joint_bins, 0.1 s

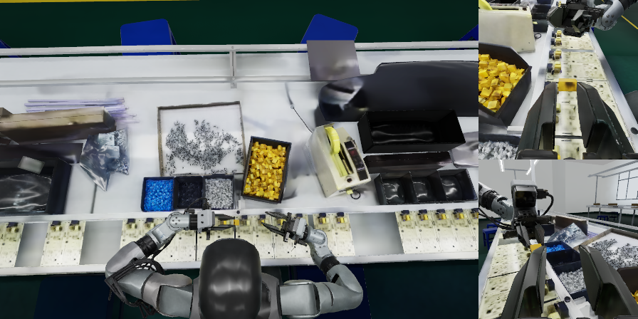R joints -13 -54 42 7 63 -51 59, 205 -91 205, 31 92 21, 95 -32 -3, 28. L joints -34 70 -53 -18 -51 -12 -40, 194 18 183, 3 -98 -21, -100 -3 1, 16. Camera 78 3 1079, 34 -1 -94, 1 -100 1

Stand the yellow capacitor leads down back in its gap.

135 126 120 129 131 128 130 89 117 128 125 117 129 152 137 0
